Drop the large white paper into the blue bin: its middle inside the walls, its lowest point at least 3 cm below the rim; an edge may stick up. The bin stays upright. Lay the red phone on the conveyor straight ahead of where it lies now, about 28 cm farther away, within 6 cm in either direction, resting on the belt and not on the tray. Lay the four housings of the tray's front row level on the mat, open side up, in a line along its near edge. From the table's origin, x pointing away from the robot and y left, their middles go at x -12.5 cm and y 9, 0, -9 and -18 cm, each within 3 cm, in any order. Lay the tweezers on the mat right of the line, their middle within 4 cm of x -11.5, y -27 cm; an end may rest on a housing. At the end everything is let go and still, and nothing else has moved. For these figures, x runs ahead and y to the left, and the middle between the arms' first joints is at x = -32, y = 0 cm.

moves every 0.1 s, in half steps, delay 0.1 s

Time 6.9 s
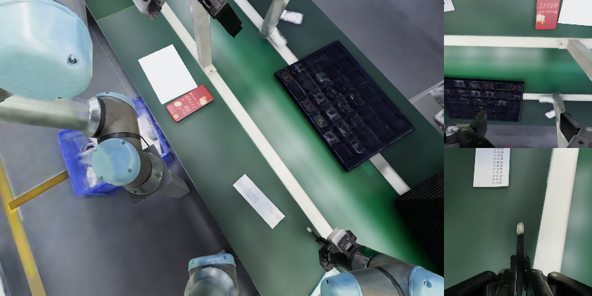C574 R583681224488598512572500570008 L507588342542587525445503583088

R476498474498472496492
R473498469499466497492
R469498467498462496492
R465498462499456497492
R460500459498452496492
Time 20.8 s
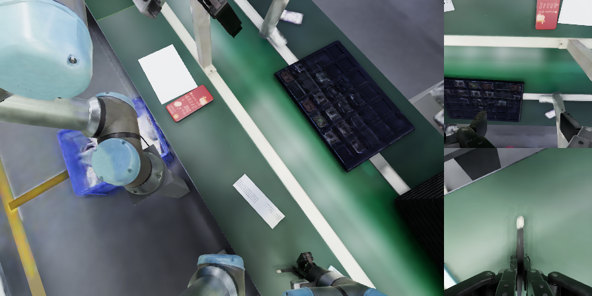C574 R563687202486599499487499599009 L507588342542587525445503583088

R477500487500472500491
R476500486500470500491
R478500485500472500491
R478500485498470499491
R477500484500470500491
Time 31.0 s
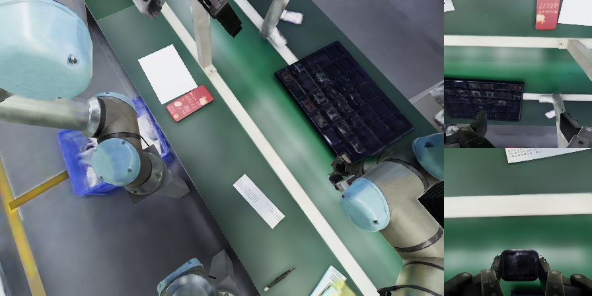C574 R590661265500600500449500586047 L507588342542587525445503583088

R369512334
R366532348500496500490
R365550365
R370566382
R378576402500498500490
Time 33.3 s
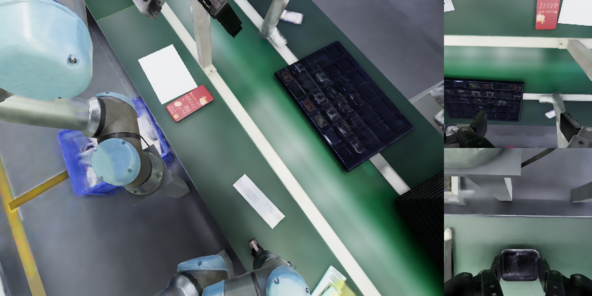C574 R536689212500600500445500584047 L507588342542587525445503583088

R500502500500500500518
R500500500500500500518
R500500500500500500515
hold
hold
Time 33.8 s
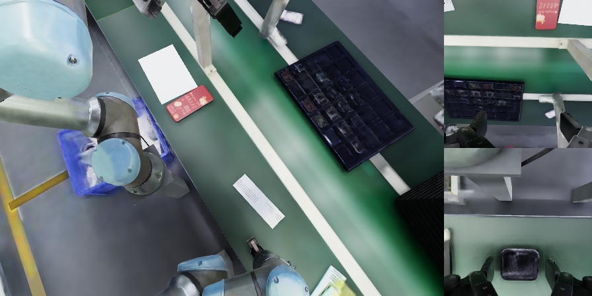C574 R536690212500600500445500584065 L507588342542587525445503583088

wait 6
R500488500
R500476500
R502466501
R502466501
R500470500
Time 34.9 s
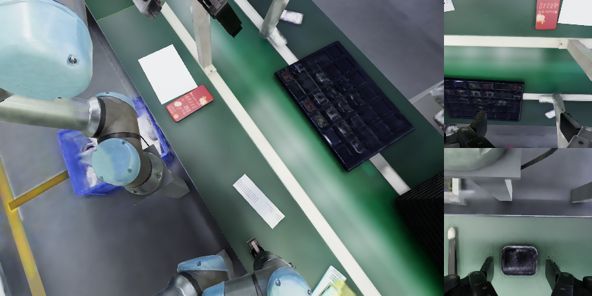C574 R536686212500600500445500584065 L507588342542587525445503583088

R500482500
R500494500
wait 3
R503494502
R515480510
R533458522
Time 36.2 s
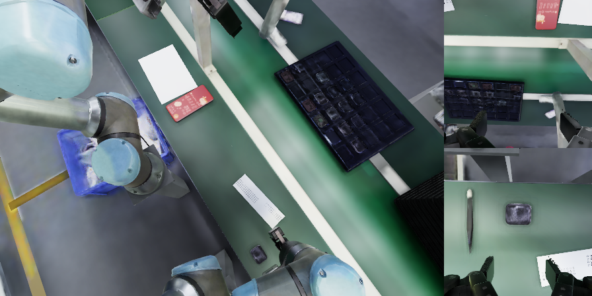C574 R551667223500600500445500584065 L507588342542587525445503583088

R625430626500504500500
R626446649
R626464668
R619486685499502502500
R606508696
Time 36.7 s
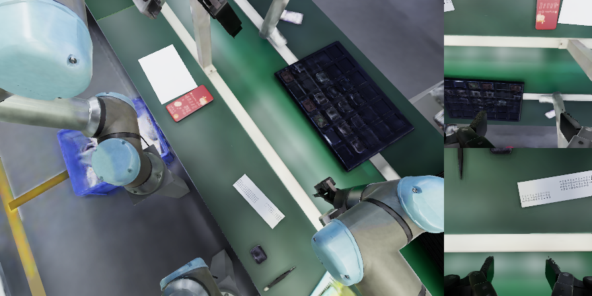C574 R579654255500600500447500585065 L507588342542587525445503583088

R590532702
R571550701500502500500
R553564693
R536574682
R520578666
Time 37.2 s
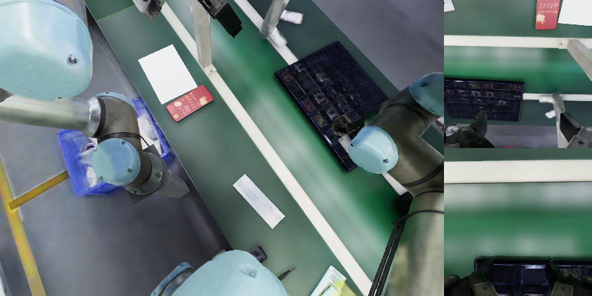C574 R597663300500600500448500586065 L507588342542587525445503583088

R507578643500502500500
R499568615
R496554584
R497534551
R497516522
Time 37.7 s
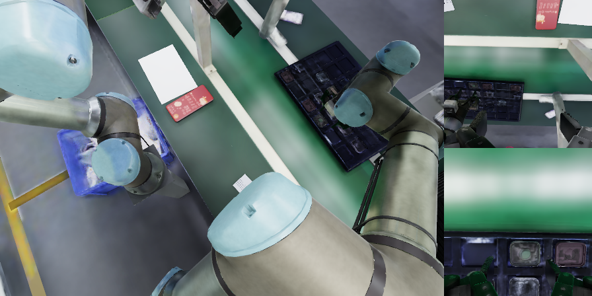C574 R599678327500600500449500586065 L507588342542587525445503583088

R499504504
hold
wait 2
R497514498
R495524497
R494532498
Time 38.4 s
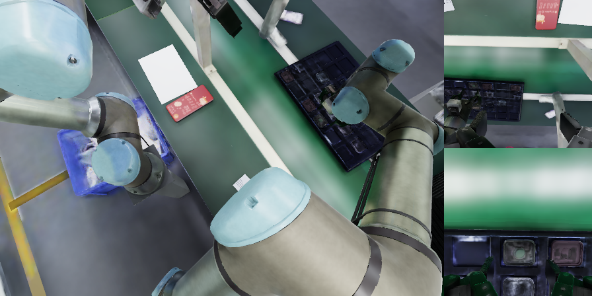C574 R599680329500600500449500586065 L507588342542587525445503583088

R494530498
R494528498
R497518498
R498516499
R500516500
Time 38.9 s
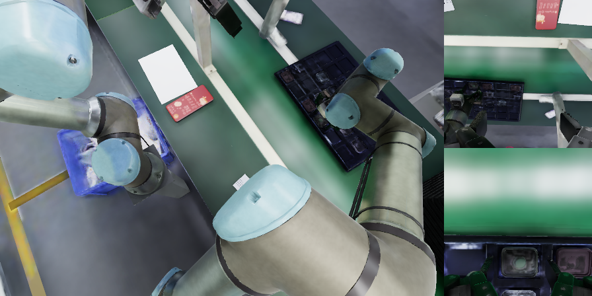C574 R598685329500600500449500586065 L507588342542587525445503583088

R498518499
R500510500500502500460
R498506499500502500460
R500502500500500500460
R500502500500500500460
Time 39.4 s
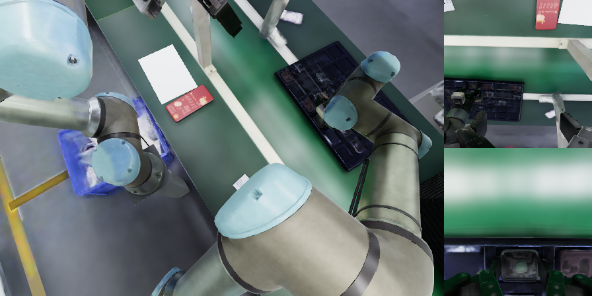C574 R598687328500600500450500587049 L507588342542587525445503583088

R500500500500500500460
R500500500500500500460
R500500500500500500460
hold
hold
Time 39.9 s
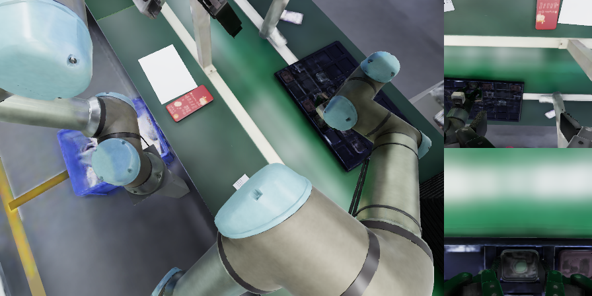C574 R598687328500600500450500586047 L507588342542587525445503583088

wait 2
R500488500
R500476500
R500466500
R501460503
R501464503
R501476503
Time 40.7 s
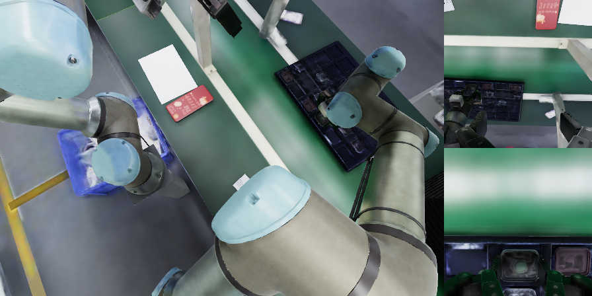C574 R597683328500600500450500587047 L507588342542587525445503583088

R500488500
R500494500
R500494500
R500496500
R500496500
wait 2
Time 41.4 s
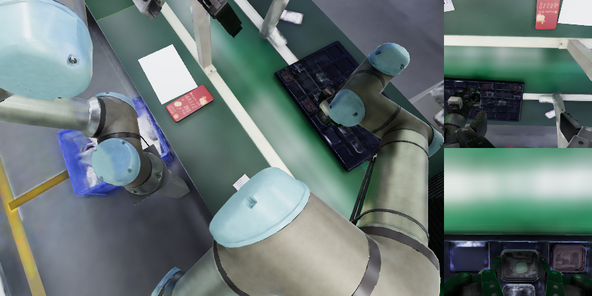C574 R597681328500600500450500587047 L507588342542587525445503583088

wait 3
R498496496
R491488482
R478478461
R465468438500498500490
R451460419
R439456401
R427456383500498500490
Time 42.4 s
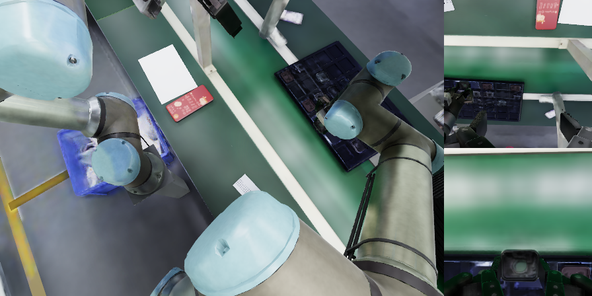C574 R590674316500600500449500586047 L507588342542587525445503583088

R413462368
R402470356
R392482349500498500490
R385494342
R379508340500496500490
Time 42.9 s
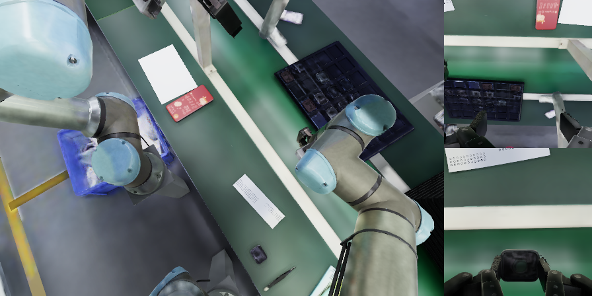C574 R569668285500600500448500585047 L507588342542587525445503583088

R377522344
R379536350
R383546360500498500490
R391552373
R401556387
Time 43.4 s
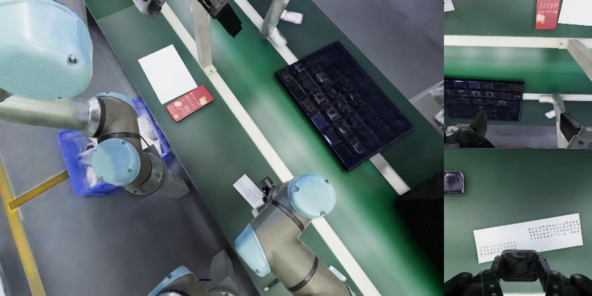C574 R541674251500600500446500584047 L507588342542587525445503583088

R415554404500498500490
R430550421
R449540444
R468526466
R487510487
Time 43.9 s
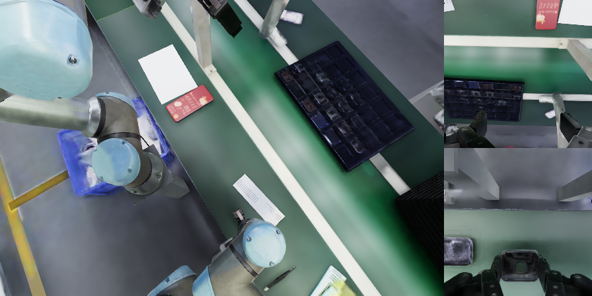C574 R525685232500600500446500584047 L507588342542587525445503583088

R497502498
hold
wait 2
R500508500
R500516500
R500516500
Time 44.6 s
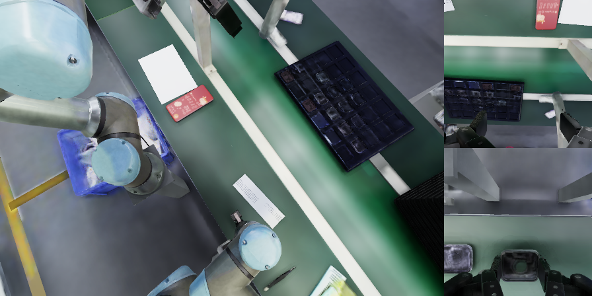C574 R524686231500600500445500584047 L507588342542587525445503583088

R498516499
R498516499
R499516497
R501508498500500500518
R500502500500498500518
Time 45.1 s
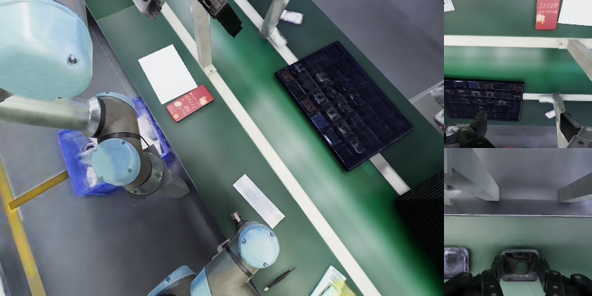C574 R524690231500600500446500584047 L507588342542587525445503583088

R498500499500498500518
R498500499500500500515
hold
hold
hold
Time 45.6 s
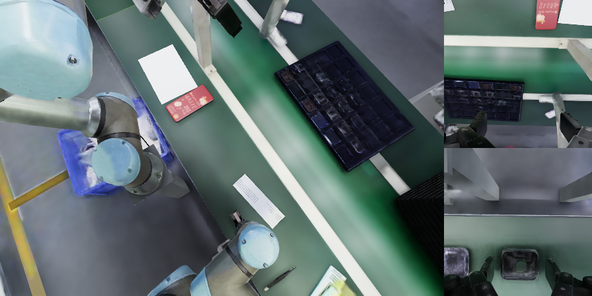C574 R524690231500600500445500584065 L507588342542587525445503583088

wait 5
R500488500
R500476500
R502466501
R502466501
R503470502
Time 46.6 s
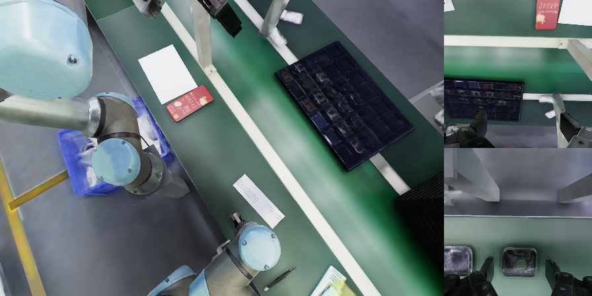C574 R523686231500600500445500584065 L507588342542587525445503583088

R503482502
R502492501
hold
hold
hold
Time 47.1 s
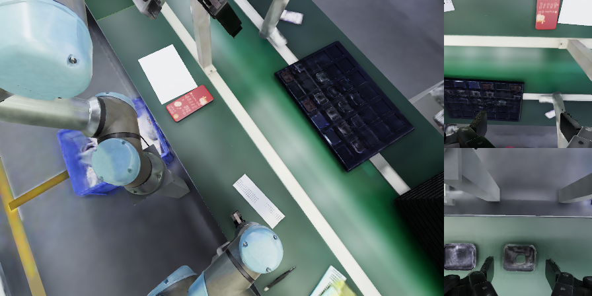C574 R523683231500600500445500584065 L507588342542587525445503583088

hold
R505496506
R515486517
R530474535
R544460552
R558450571
R572444590
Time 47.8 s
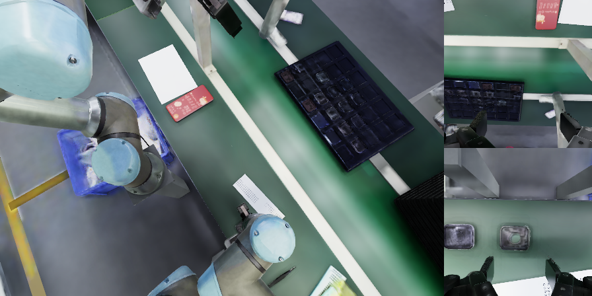C574 R529678238500600500445500584065 L507588342542587525445503583088

R583442605
R590444620
R598448634500502500500
R601456646
R603468655499504502500
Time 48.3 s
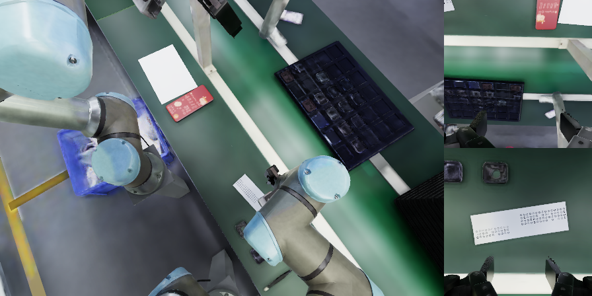C574 R549665264500600501446500584065 L507588342542587525445503583088

R601480661
R596494665
R592508664
R584520661
R576532655500502500500
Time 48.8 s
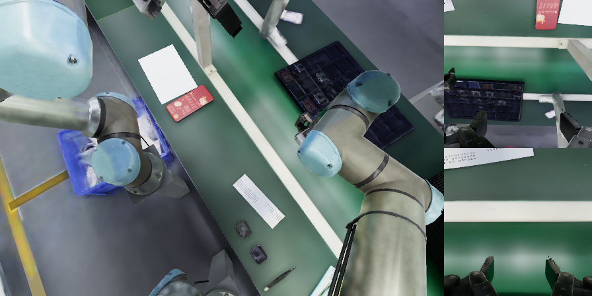C574 R572662301500600500447500585065 L507588342542587525445503583088

R564542648
R554548634
R546552621
R536554604500502500500
R526550590
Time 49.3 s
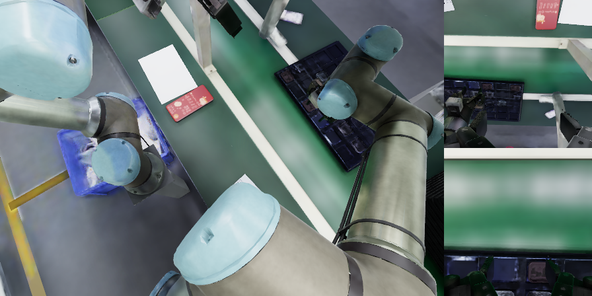C574 R586671332500600500448500585065 L507588342542587525445503583088

R518544570
R513534552
R507524529
R501512513
R499506502
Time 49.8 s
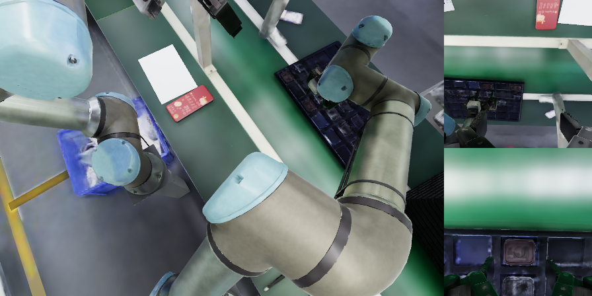C574 R589678345500600501448500586065 L507588342542587525445503583088

hold
hold
hold
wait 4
R498512499
R497522498500502500500
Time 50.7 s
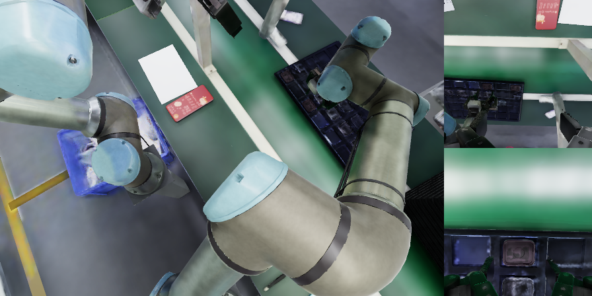C574 R589679345500600500448500586065 L507588342542587525445503583088

R495530497
R495528497
R495526497
R497518498
R498516499
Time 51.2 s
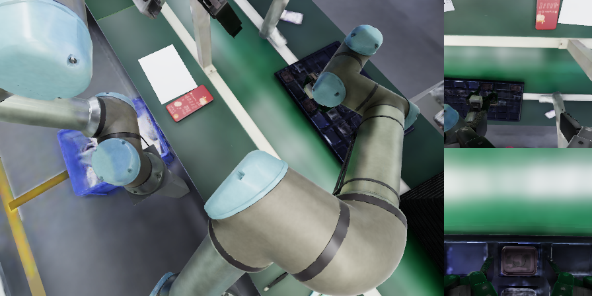C574 R588685344500600500449500586065 L507588342542587525445503583088

R500516500
R500518500
R500510500500502500460
R500504500500502500460
R500500500500500500460
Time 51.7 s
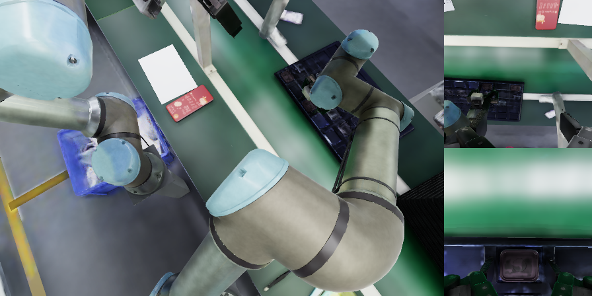C574 R588687344500600500450500586058 L507588342542587525445503583088

R500500500500500500460
R500500500500500500460
R500500500500500500460
R500500500500500500460
hold
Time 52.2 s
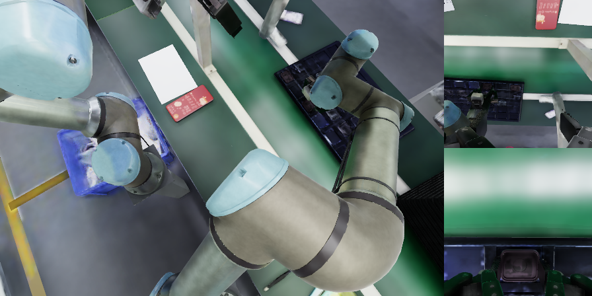C574 R588687344500600500450500586047 L507588342542587525445503583088

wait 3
R500488500
R500476500
R500466500
R501460503
R502464501
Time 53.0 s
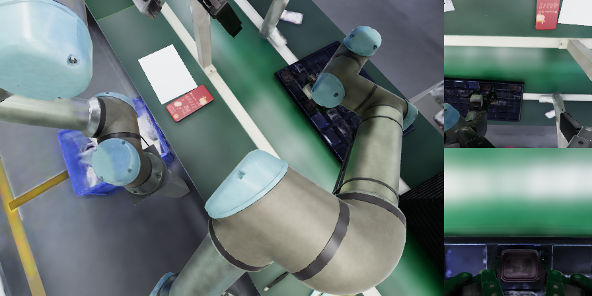C574 R588684344500600500450500587047 L507588342542587525445503583088

R502474501
R502486501
R502492501
R502494501
R500496500
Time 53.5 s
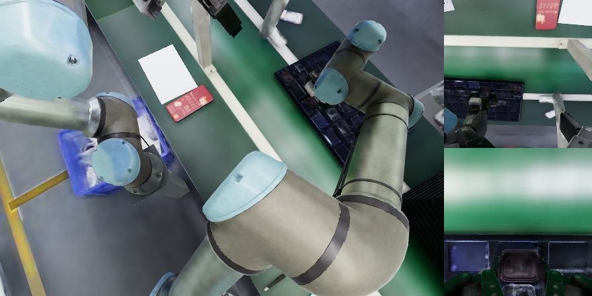C574 R588681344500600500450500587047 L507588342542587525445503583088

hold
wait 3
R495498497
R485492487
R469486471
R450480456500498500490
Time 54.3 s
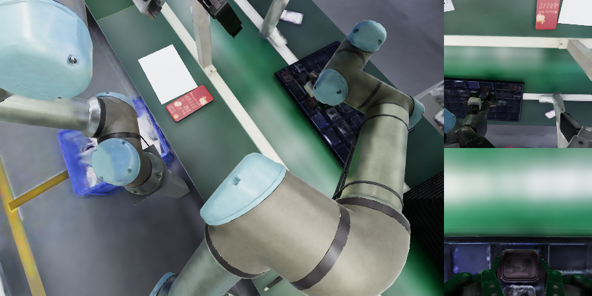C574 R587680343500600500450500587047 L507588342542587525445503583088

R434478441
R418474425
R405476409500498500490
R394478392
R386484379
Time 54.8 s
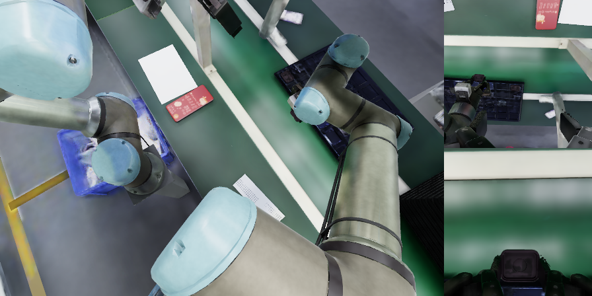C574 R570675327500600500449500586047 L507588342542587525445503583088

R381490366500498500490
R376498358
R376508348500496500490
R377516346
R381526344
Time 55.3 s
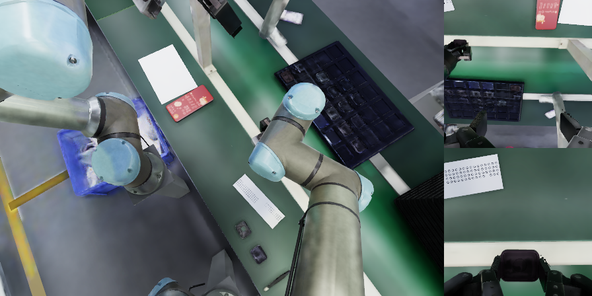C574 R542674295500600500447500585047 L507588342542587525445503583088

R389532347500498500490
R399536357
R412538370
R423536385500498500490
R439532405
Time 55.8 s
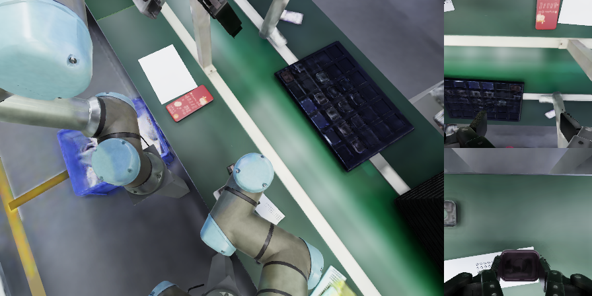C574 R519681262500600500446500584047 L507588342542587525445503583088

R455526428
R473518458
R489508480
R498502496
hold
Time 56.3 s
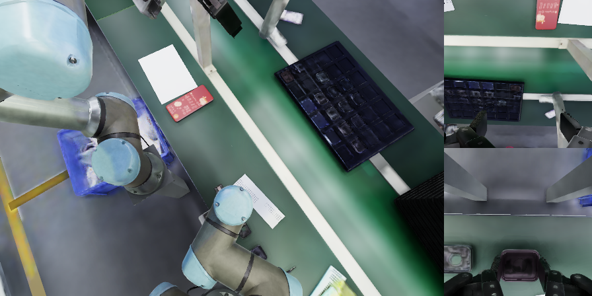C574 R511686250500600500445500584047 L507588342542587525445503583088

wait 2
R498510499
R498518499
R500516500
R500514500
R500514500
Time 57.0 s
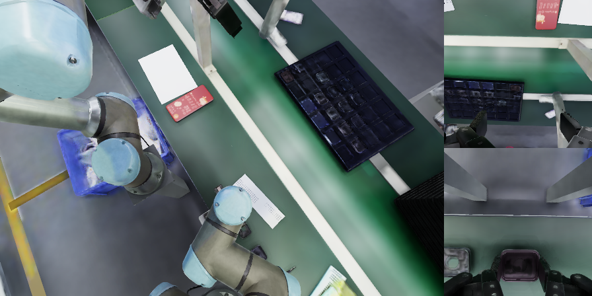C574 R511688250500600500445500584047 L507588342542587525445503583088

R500514500
R500506500500500500518
R500502500500500500518
R500500500500500500518
R500500500500500500515
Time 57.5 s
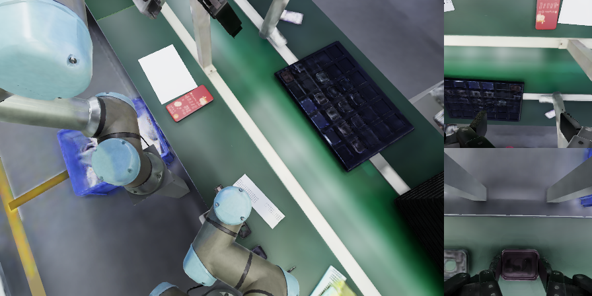C574 R511690250500600500445500584057 L507588342542587525445503583088

hold
hold
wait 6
R500488500
R500476500
R502466501
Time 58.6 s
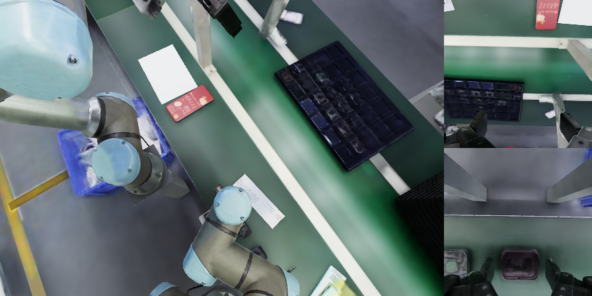C574 R511689250500600500445500584065 L507588342542587525445503583088

R502466501
R502470501
R500482500
R500494500
hold
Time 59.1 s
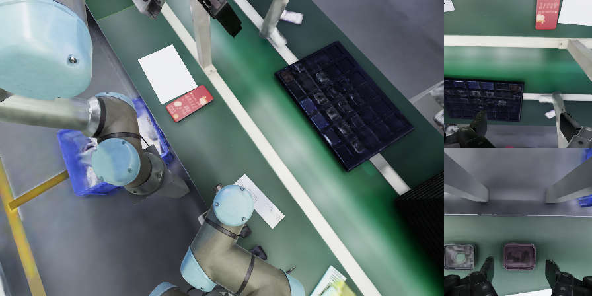C574 R511683250500600500445500584065 L507588342542587525445503583088

hold
R509496501
R530484501
R566468499
R600448491
R627434480
R644418462
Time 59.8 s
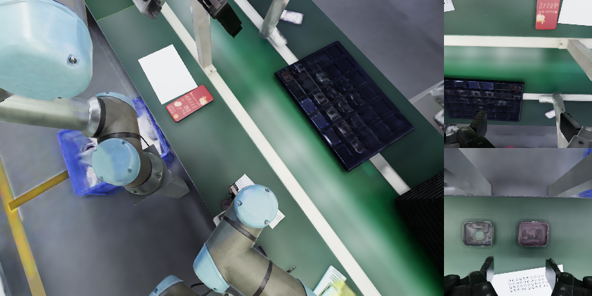C574 R524677249500600500445500584065 L507588342542587525445503583088

R649410441
R646402418
R632400401
R615402392
R591408388
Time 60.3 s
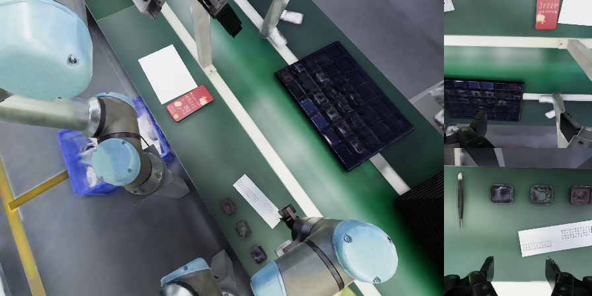C574 R556656233500600500445500584065 L507588342542587525445503583088

R568418394
R545430405
R528446427
R514466454
R505484482
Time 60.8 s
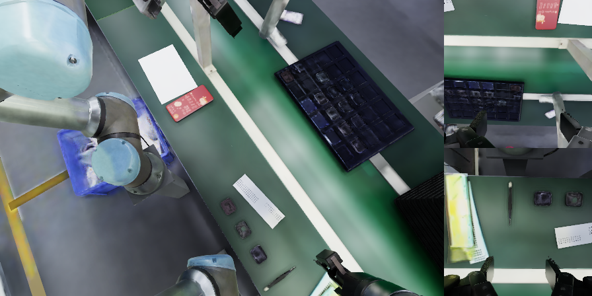C574 R568640212500600500445500584065 L507588342542587525445503583088

R502496497
hold
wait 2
L503522507499500504500
L510586524497500512500
L510676546493498524500
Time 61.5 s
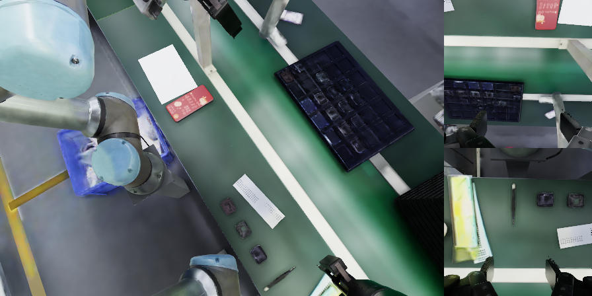C574 R569638210500600500445500584065 L507590342541588525445502583088

L488760560488498535500
L449812557482498541500
L450712534486500527500
L421712516482498526500
L389718497480498525500
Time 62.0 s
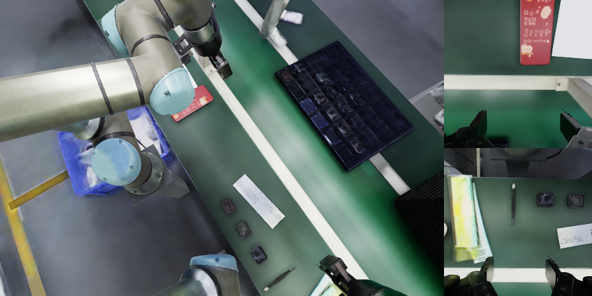C574 R569638210500600500445500584065 L501642353518597516444497583088

L396696497481498524500
L396654478483498518500
L404624471484498516500
L395628465483498518500
L454554483493500507500
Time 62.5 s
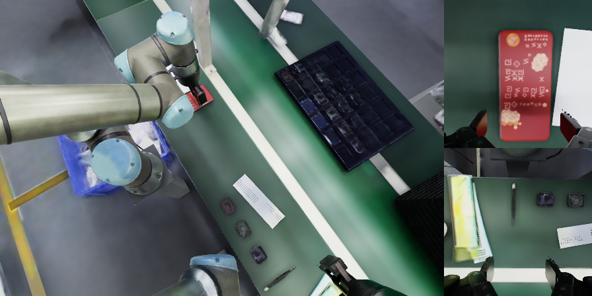C574 R569638210500600500445500584065 L477682349501600502443499582088

L489514495
hold
hold
hold
L495510497
L493520493
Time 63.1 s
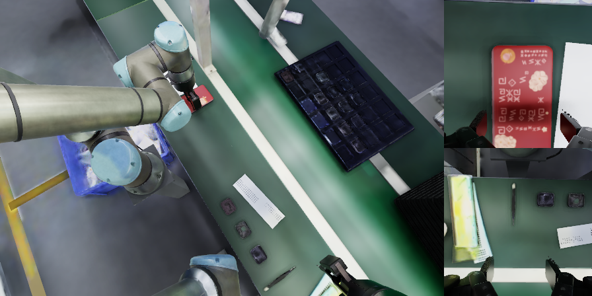C574 R569638210500600500445500584065 L473686347500600500443500582088

L490526490
L495524494
L497520498
L500516500
L500512500
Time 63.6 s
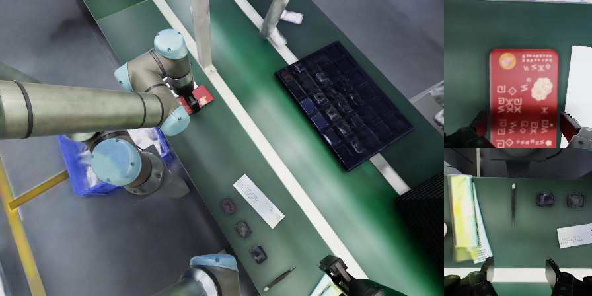C574 R569638210500600500445500584065 L472691346500600500443500582088

L500512500
L500512500
L500508500500500500460
L500504500500500500460
L500500500500500500460
